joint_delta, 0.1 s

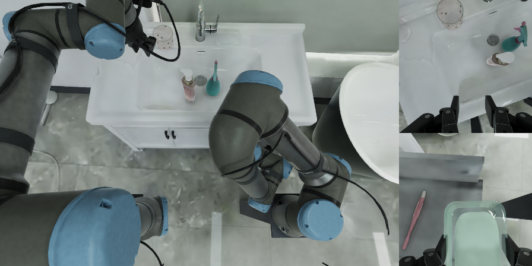R joints -28 -144 -156 18 81 147, 241 -254 -205, 2 -30 -95, -100 -9 0, 76. L joints -86 -91 -99 -72 87 24, 539 219 272, 16 -6 -99, -34 -94 0, 40. Camera 62 37 884, 29 -1 -96, 0 -100 1

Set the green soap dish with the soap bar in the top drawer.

R496496504502500496460 L500500500500500500499
